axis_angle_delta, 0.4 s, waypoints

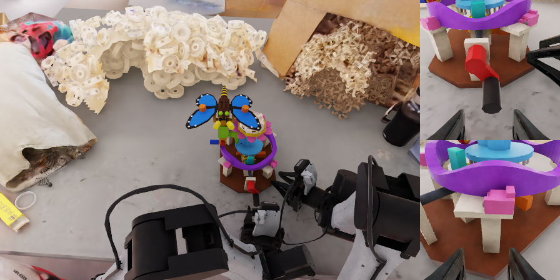R 379 -154 40, 54 81 -23, 83 -56 -1, 35. L 270 -93 44, 95 12 -28, 12 -99 -3, 39. Camera -66 -12 752, 62 8 -78, 13 -99 0

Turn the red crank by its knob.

right position: 1.3 1.2 -0.2; rotation: 0.10 -0.49 -0.87 0.7; gripper: 3.6
left position: 1.0 -0.3 -0.4; rotation: 0.09 0.72 -0.69 0.4; gripper: 4.0
